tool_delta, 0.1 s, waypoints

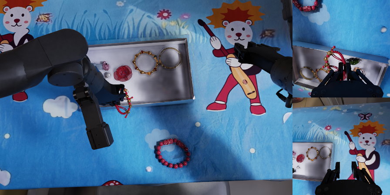R 217 706 327, -27 72 64, 96 21 18, 26. L -75 818 233, 26 96 -2, -95 26 -16, 6. Camera 906, 0 96 29, 100 0 0

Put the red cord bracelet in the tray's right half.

R481467502509488508499 L487455507515503497494
